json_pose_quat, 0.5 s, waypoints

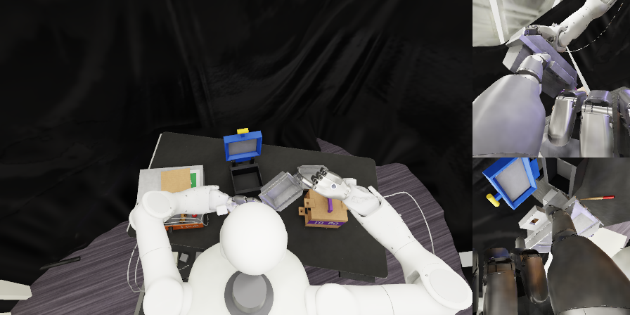R 433 -221 324, 61 51 -60, -23 -61 -76, 55, tips -47 -66 205, -45 -134 203, -23 -72 106, -6 -78 95, 15 -80 89. L 348 -65 226, -32 -69 65, -23 -61 -76, 37, tips -46 76 199, -46 127 201, -18 76 104, 0 81 93, 21 83 87. Camera 10 32 1243, 48 1 -88, 2 -100 0
{"right": {"position": [0.433, -0.221, 0.324], "rotation": [0.369, -0.861, 0.241, -0.253], "gripper": 0.055, "thumb": [-0.047, -0.066, 0.205], "index": [-0.045, -0.134, 0.203], "middle": [-0.023, -0.072, 0.106], "ring": [-0.006, -0.078, 0.095], "little": [0.015, -0.080, 0.089]}, "left": {"position": [0.348, -0.065, 0.226], "rotation": [0.176, -0.102, -0.404, 0.892], "gripper": 0.037, "thumb": [-0.046, 0.076, 0.199], "index": [-0.046, 0.127, 0.201], "middle": [-0.018, 0.076, 0.104], "ring": [0.000, 0.081, 0.093], "little": [0.021, 0.083, 0.087]}}

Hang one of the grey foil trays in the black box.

{"right": {"position": [0.444, -0.211, 0.312], "rotation": [0.370, -0.861, 0.241, -0.251], "gripper": 0.000, "thumb": [-0.044, -0.075, 0.204], "index": [-0.042, -0.125, 0.202]}, "left": {"position": [0.348, -0.065, 0.227], "rotation": [0.176, -0.101, -0.402, 0.893], "gripper": 0.000, "index": [-0.045, 0.127, 0.201]}}
